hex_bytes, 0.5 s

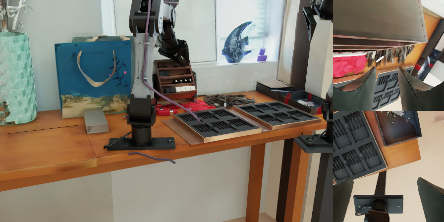R 575 139 1310, -2 87 48, 100 1 2, 87. L 74 258 1451, 30 79 53, 57 -60 57, 29. Camera 444, 0 31 95, 100 0 0

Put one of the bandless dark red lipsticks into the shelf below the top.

80080080080080080000079F7B6774753885A92B01
